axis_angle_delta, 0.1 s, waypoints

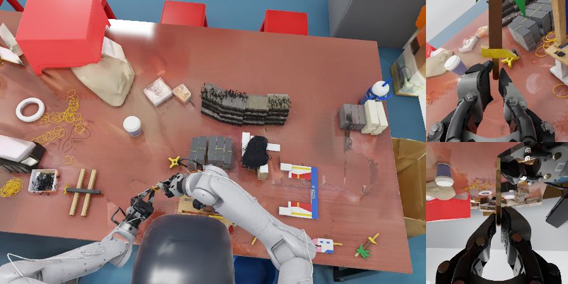R 422 137 275, 19 68 -71, -93 37 10, 6. L 427 202 164, 93 -35 -10, -35 -80 -48, 6. Camera 58 -50 1396, 44 2 -90, 8 -100 1

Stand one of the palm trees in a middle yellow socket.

right position: 0.0 -0.1 0.1; rotation: 0.03 0.79 0.61 0.6; gripper: 0.0
left position: 0.0 0.0 0.0; rotation: -0.39 -0.73 -0.56 0.2; gripper: 2.0
